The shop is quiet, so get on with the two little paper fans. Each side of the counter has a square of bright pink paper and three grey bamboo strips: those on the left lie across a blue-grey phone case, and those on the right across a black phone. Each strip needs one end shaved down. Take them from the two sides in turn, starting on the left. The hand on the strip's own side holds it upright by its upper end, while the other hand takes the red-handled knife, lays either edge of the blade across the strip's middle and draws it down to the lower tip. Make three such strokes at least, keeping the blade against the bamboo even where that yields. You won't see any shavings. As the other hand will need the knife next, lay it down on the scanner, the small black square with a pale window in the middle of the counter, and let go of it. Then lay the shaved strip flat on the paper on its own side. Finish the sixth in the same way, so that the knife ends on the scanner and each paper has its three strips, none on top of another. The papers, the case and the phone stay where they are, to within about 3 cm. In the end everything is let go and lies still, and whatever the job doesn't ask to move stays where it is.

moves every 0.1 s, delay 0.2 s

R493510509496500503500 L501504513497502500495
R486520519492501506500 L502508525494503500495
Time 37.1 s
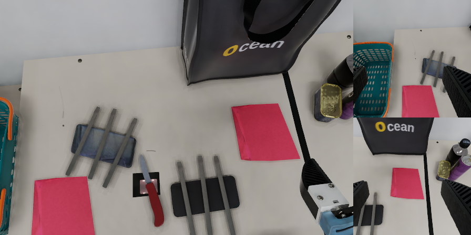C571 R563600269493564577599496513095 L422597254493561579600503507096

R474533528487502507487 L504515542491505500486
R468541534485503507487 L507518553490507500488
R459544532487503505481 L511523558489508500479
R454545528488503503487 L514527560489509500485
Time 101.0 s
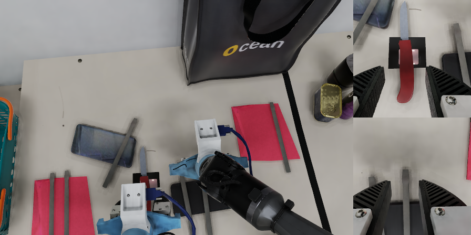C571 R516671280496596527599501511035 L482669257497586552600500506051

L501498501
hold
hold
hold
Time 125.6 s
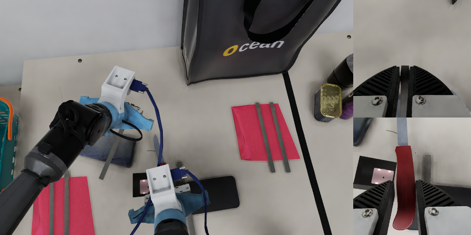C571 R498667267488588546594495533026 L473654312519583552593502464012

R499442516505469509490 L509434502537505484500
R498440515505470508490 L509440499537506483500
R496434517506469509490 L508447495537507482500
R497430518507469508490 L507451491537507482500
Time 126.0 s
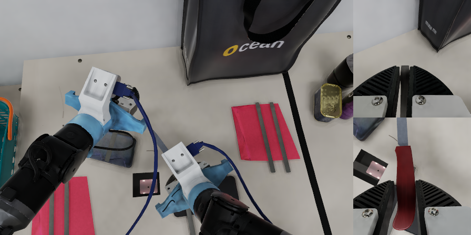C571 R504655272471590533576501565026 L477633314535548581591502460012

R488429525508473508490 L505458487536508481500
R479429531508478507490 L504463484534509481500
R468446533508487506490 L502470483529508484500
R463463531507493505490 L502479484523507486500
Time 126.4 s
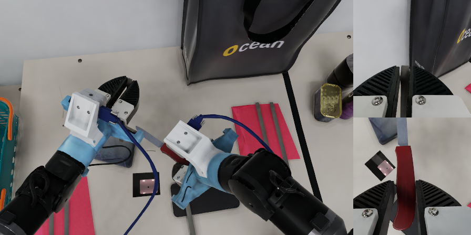C571 R502640277460589524557504582026 L478623311546511588588501453012

R474475521507498505490 L501489489514505491500
R484478512507499505490 L499494494507502495500
R491476507507499505490 L499496496503501498500
R492474507508500506490 L499499497
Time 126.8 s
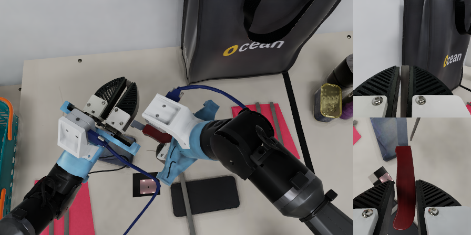C571 R495638284459589521553505585026 L479618308552488585585501448012

R493474507508500506490 L499500498
R493474507508500506490 L499500498
R494476507507500505490
R495481506506500504490
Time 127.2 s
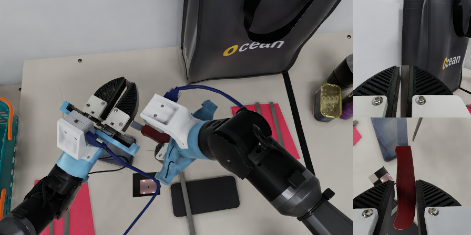C571 R494636284457588522552504585026 L479618308552488585585501448012

R498489504504500503490
R500496502
hold
R501502500
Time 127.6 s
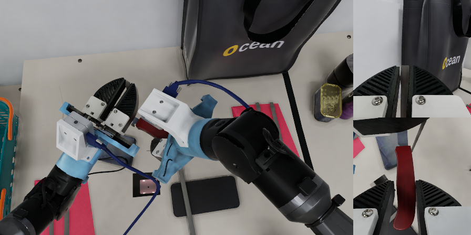C571 R492631285454585526552502585026 L479618308552488585585501448012

R501503500
R501503499
R501502499
hold
hold
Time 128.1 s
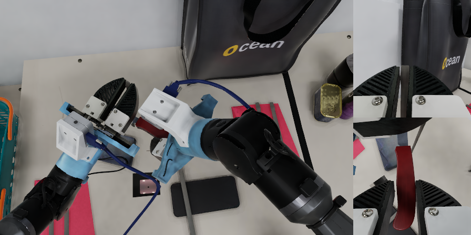C571 R492632285454585526552502585026 L479618308552488585585501448012

hold
R507502512
R515504523
R514522522
R507539515
R502553508
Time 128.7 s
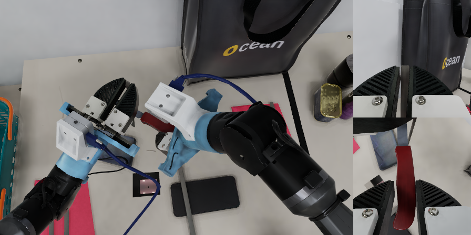C571 R496633290454585527552501585026 L479618308552488585585501448012

R503559509
R504558511
R504556512
R505556513
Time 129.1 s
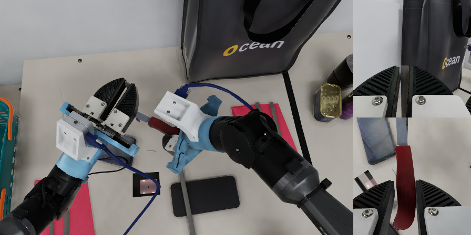C571 R498653292454585525551502586026 L479618308552488585585501448011

R506557514
R498538501
R490519487
R489474486
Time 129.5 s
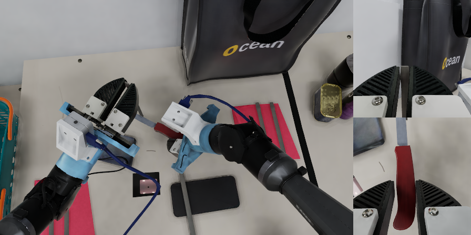C571 R499669294454585526551501586026 L479618308552488585585501448011

R491438489
R497414495
R501407497
R506428501498501498490
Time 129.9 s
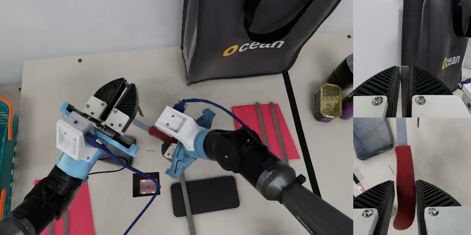C571 R495650292453584528552501586026 L479618308552488585585501448011

R511450505497501497490
R512494507497500497490
R513529510496501498490
R512552512496500498490
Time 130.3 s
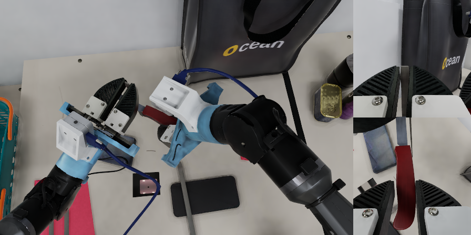C571 R497634294453584528551500586026 L479618308552488585585501448011

R511559515
R510557518
R509554520
R510554521
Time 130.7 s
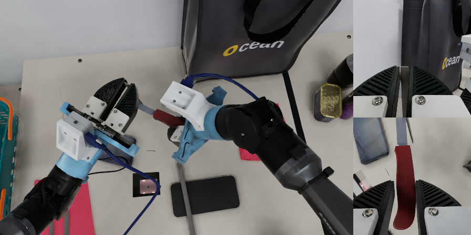C571 R501653297455586525551502586026 L479618308552488585585501448011

R510554522
R512540522
R513526523
R511506520
